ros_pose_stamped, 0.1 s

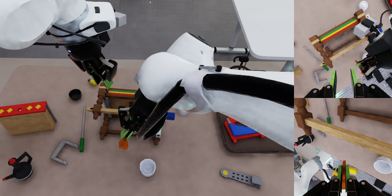R 346 21 156, -25 52 -82, 3 -84 -55, 10. L 420 78 305, 9 -17 -98, -49 -86 10, 33. Camera 12 -52 743, 63 2 -78, 3 -100 0
right_pose: {position: {x: 0.3456, y: 0.0212, z: 0.1557}, orientation: {x: -0.951, y: -0.052, z: 0.116, w: 0.281}}
right_gripper: {position: 0.0099}
left_pose: {position: {x: 0.4198, y: 0.0782, z: 0.3046}, orientation: {x: 0.963, y: -0.250, z: 0.065, w: 0.071}}
left_gripper: {position: 0.0329}

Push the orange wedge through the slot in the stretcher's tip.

right_pose: {position: {x: 0.3453, y: 0.0205, z: 0.1589}, orientation: {x: -0.941, y: 0.146, z: 0.171, w: 0.253}}
right_gripper: {position: 0.0000}
left_pose: {position: {x: 0.4156, y: 0.0489, z: 0.3151}, orientation: {x: 0.979, y: -0.172, z: 0.064, w: 0.087}}
left_gripper: {position: 0.0336}
